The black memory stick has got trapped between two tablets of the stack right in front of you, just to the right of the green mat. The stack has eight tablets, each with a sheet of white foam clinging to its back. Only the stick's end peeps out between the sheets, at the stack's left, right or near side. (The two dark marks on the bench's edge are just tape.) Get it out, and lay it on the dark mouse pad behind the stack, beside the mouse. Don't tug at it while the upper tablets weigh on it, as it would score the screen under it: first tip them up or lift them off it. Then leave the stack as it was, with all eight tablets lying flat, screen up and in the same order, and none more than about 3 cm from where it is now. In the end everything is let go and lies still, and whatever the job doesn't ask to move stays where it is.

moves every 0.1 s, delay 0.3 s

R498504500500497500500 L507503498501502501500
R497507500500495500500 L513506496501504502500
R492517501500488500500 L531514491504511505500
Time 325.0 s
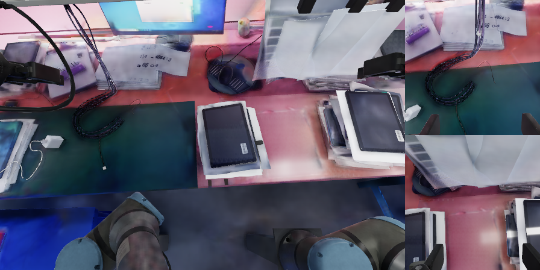C565 R591586326498586551600503499087 L411590328500587549600501498088

R490523501500484500500 L543519488505515507500
R486533502500478500500 L559526483507520510500
R484536502500476499500 L565529481507522511500
R483539502500473499500 L570532479508524512500
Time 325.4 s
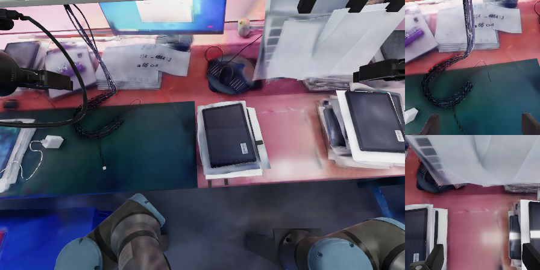C565 R589591327492586550599503512087 L420595326501585552599506487088

R483539502500473499500 L571532479508524512500
R483539502500473500500 L571532479508523511500
R483539502500473500500 L571531479508523511500
R483539501500473500460 L570531479508523511500
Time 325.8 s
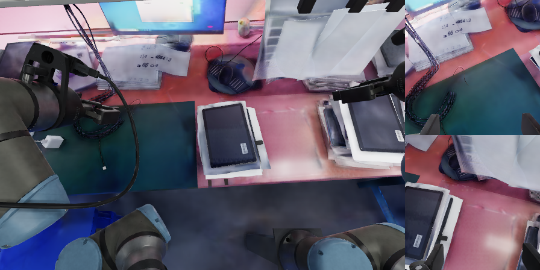C565 R583604327477586545591502542087 L444606319505581559590522462088

R483540501500473499460 L571532479508524512500
R483540501501474499460 L570533479507523511500
R483539501501474500470 L571533479507523511500
R484539501500473500486 L570533479508522511500
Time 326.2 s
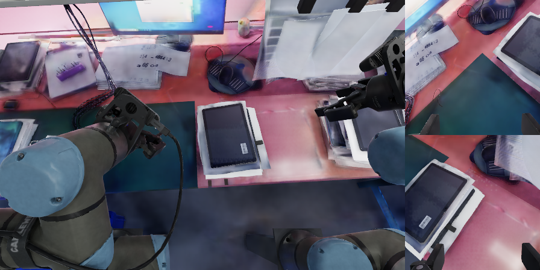C565 R577618327464586535571501570069 L470617312512576564571539441088

R483539501500473500493 L569534479509521512500
R484539501500473499500 L565536480511516514500
R483539501500474500500 L561538482513511516500
R483539501500473499500 L556541483517505517500
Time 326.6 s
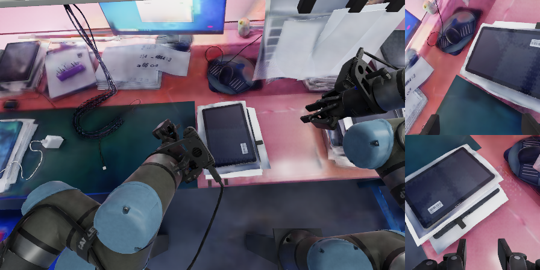C565 R571633328454586522544501590039 L495629304520571567545554429088

R483540501500473500500 L553541485519501517500
R484539501500475499500 L550542485520498517500
R484539501500477500500 L549542486520498518500
R484536501500482500500 L540542489518499516500
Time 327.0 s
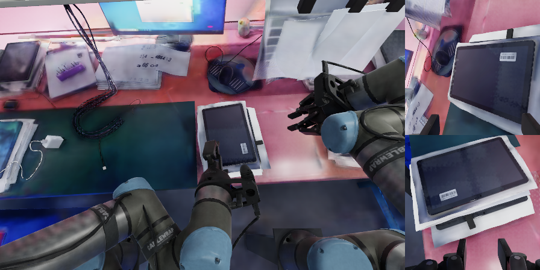C565 R565647328450587506512500599039 L516643299513561578525574438088

R485536500500487500500 L532542492516500514500
R487533498500494500500 L518539497512500510500
R488531498 L511537499509501508500
R491523499 L503528502505502505500
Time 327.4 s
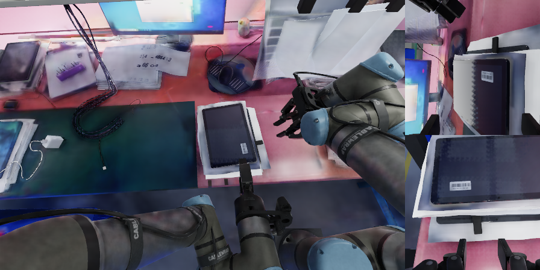C565 R560660328450587494488500599039 L531658295500543590509590457088

R493518499 L501521502503502504500
R496509499 L500510501502501502500
R498505499 L500504501
hold
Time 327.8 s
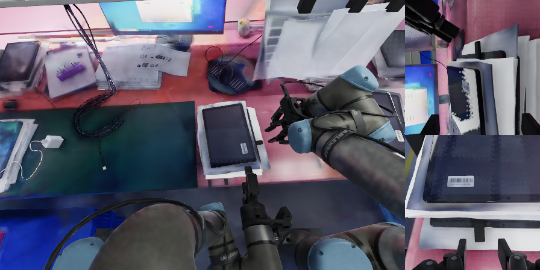C565 R556669328451587493486500599039 L534669295499535594501594465088

hold
hold
R500501500 L500501501
R499502500 L499502502
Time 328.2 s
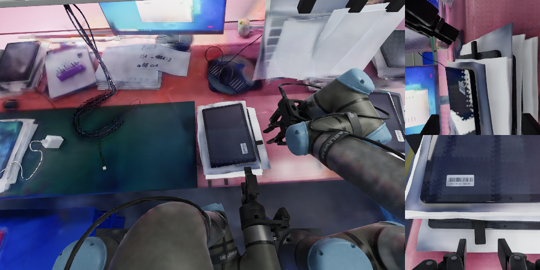C565 R556670327451587493486500599039 L534669295499534594501594466088

R497505500 L497504506
R496508499500499500500 L496505508
R495511499 L494507511
R494512499500498500500 L493508512
R493512499 L494507513
R494511499 L495506512
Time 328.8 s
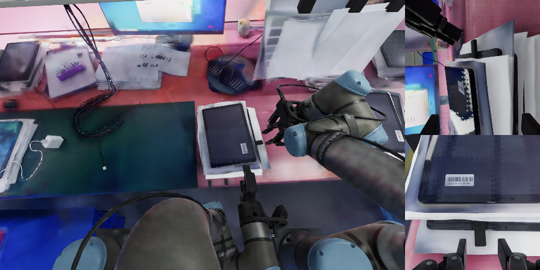C565 R555673327451587493485500599039 L533671298499534594501594466088

R495510499 L497504511
R495509499 L497503510
R496507499 L499501510
R496507499 L499501510
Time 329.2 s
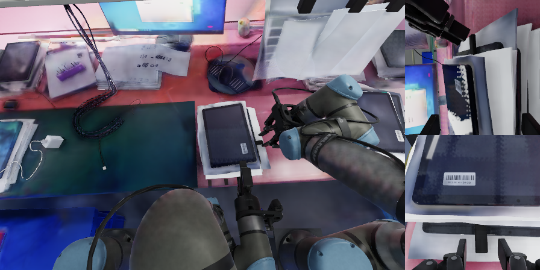C565 R553677327451587492484500599039 L531673302499534594501594466088

R497505500 L500500509
R497505500 L499499508
R499502500 L500496506
L500494504
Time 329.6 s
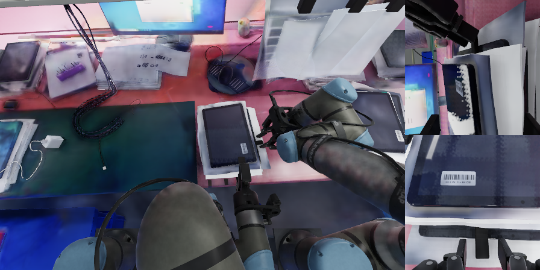C565 R551679326451587492484500599039 L530673306499534594501594466088

L500490502
L500489501
L500488500
L500488500
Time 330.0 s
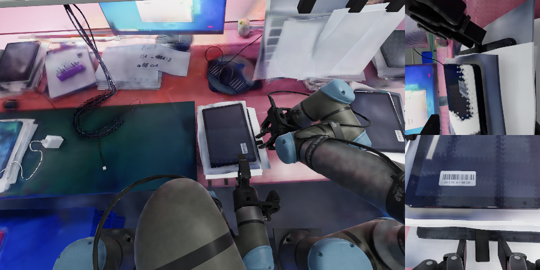C565 R551680326451587492484500599039 L530672307499534594500594466088

L500490500
L500493500
R500500500500499500460 L500496500
R500500500500499500460 L500497500
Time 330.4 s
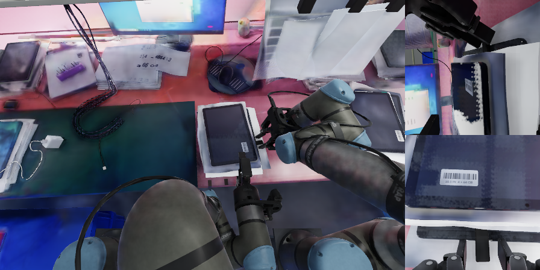C565 R551680326451587492484500599039 L530668307499534594500594466088

R500500501500499500461 L499498500
R500500501500500500478 L499498500
R500500501500500500484
R500500500500500500484
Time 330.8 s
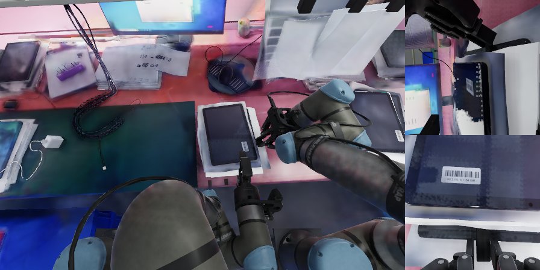C565 R551680326451587492483500599015 L530667307499534594500594466088

R500500500500500500485
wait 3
R503499500
R506498501
R513498502
R518497504 L500501500
R520490507500505500490 L500503500
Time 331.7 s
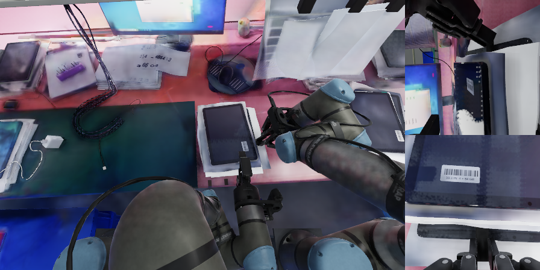C565 R552680327451587491483500599015 L530667307499534594500594466088

R518482510500509500490 L500505500
R511469515500517500490 L500510500
R505462518501521500490 L501512500
R495462522500527500490 L501513500
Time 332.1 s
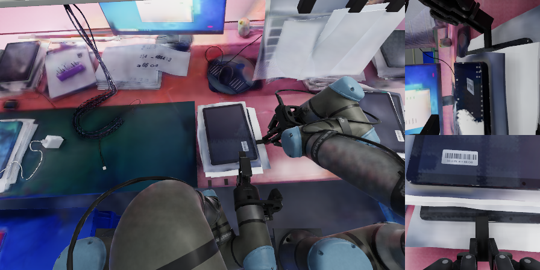C565 R558677329451587494488500599015 L530667307499534594501594466088

R489467525501529500490 L501512500
R482480527500530500490 L500510498
R479489528501530500490 L500509497
R477497527500530500490 L501507492
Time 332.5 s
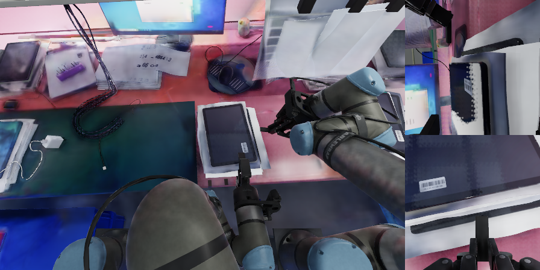C565 R558665336451587509519500598015 L530671307499534594501594466088

R476498527500531500490 L501507488
R476499527499530500490 L502502483
R477500527500530500490 L501499480
R477500528500530500490 L502490480
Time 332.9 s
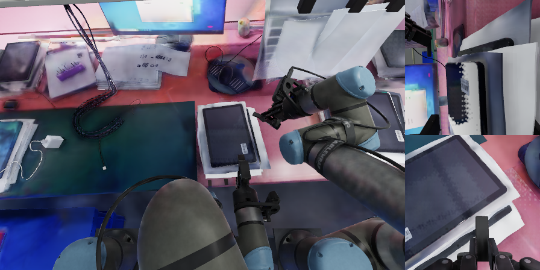C565 R550661346458587527554499584015 L530673305499534594501594466088

R476499528500531500490 L501485480
R472500531500530500490 L501481485
R470501534500530500490 L501483487
R465504539500530500490 L501488492
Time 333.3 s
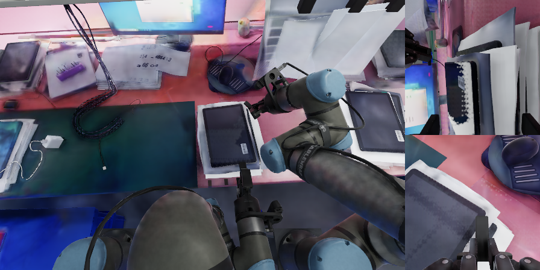C565 R541661356472587541582500558015 L531670299499534594500594466088

R463507542500531501490 L501493494
R460509544500530500490 L500498498
R461510544500530500490
R464514546499525500490
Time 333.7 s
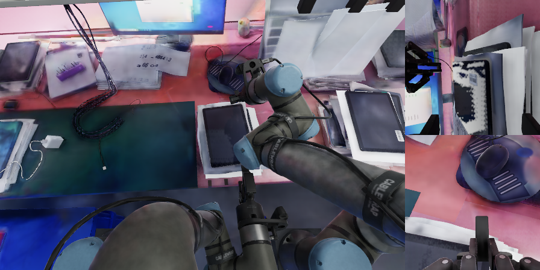C565 R528663371491587549598500518015 L531665295499534594500594466088

R468519546499521500490
R475529548498512500490
R480535548498506500490
R488540545497501500490
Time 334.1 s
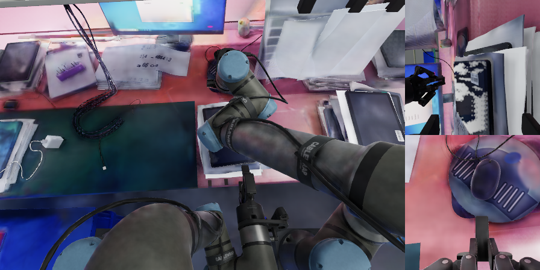C565 R515668388506587549599500488015 L531665295499534594500594466088

R491540541497499501490
R496536531
R499533523
R500525513
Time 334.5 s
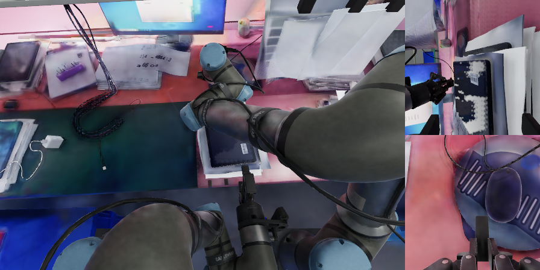C565 R510682403507589545599500485015 L531665295499534594500594466088

R501521509
R500512504
R500508502
R499503500
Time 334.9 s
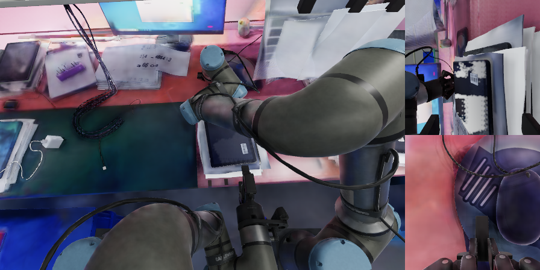C565 R510690408506589545599500486015 L531665295499534594500594466088

R500502500
hold
hold
hold
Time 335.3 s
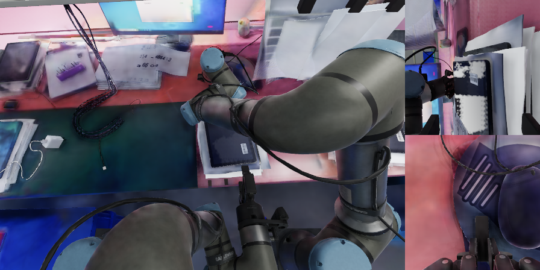C565 R510692409506589545599500486015 L531665295499534594500594466088

hold
R500501500500500500517
R500501500500500500517
R500498499500500500517
R500496498500500500508
R499489495
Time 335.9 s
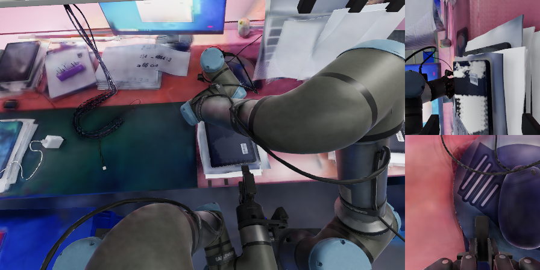C565 R510692409506589545599500486023 L531665295499534594500594466088

R498481494
R497468490
R497459488
R497451487
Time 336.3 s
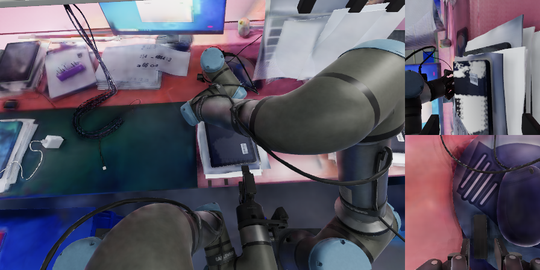C565 R510690407507589545599500486032 L531665295499534594500594466088

R498451488
R498460491
R498470494
R499484497
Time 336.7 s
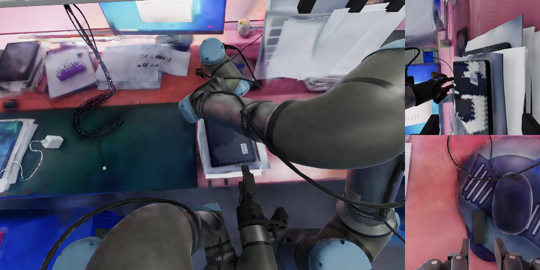C565 R509675403507589545599500486032 L531665295499534594500594466088

R499491500
R499496500
R499497500
R499497500
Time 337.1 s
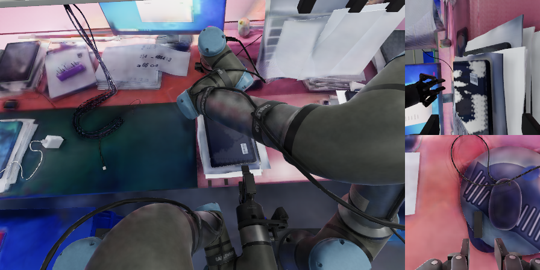C565 R509668401507589545599500486032 L531665295499534594500594466088

R499497501
R500498500
hold
hold
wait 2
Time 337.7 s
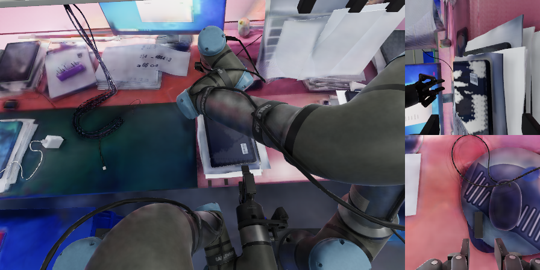C565 R509668401506589545599500486032 L531665295499534594500594466088

hold
hold
hold
hold
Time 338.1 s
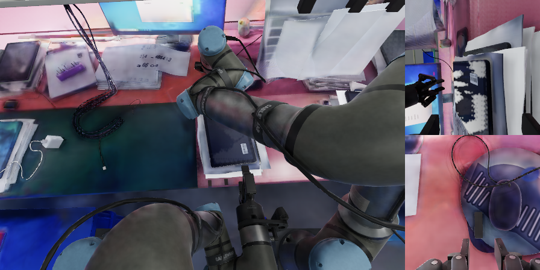C565 R509668401506589545599500486032 L531665295499534594500594466088

hold
hold
hold
hold
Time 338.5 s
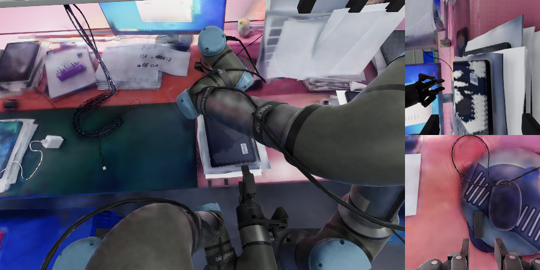C565 R509668401506589545599500486032 L531665295499534594500594466088

hold
hold
hold
hold
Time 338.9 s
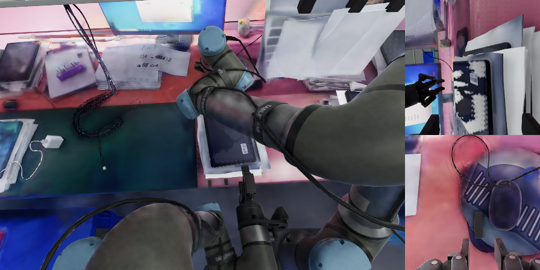C565 R509668401506589545599500486032 L531665295499534594500594466088

done
